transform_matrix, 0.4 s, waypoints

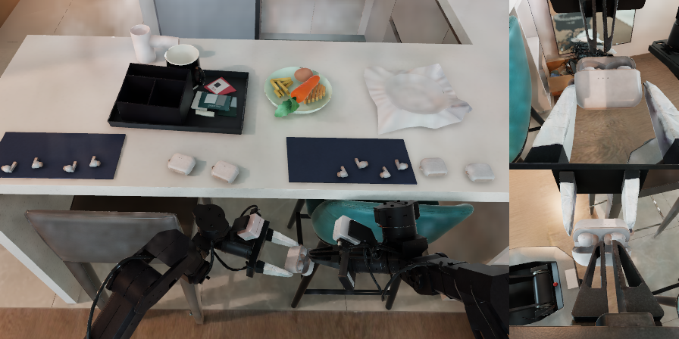R 344 -102 38, 18 86 -48, 98 -22 -3, 9. L 351 -57 9, -23 -97 -2, -97 23 0, 60. Camera 5 15 751, 61 2 -79, 6 -100 2
right matrix: 0.129 0.975 0.180 0.344 0.464 -0.220 0.858 -0.102 0.876 -0.027 -0.481 0.038; gripper: 0.009
left matrix: -0.001 -0.973 -0.232 0.351 -0.017 0.232 -0.973 -0.057 1.000 0.003 -0.017 0.009; gripper: 0.060

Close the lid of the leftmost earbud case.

right matrix: 0.123 0.975 0.183 0.344 0.464 -0.220 0.858 -0.101 0.877 -0.020 -0.479 0.041
left matrix: -0.006 -0.977 -0.212 0.354 -0.014 0.212 -0.977 -0.055 1.000 -0.003 -0.015 0.008; gripper: 0.019
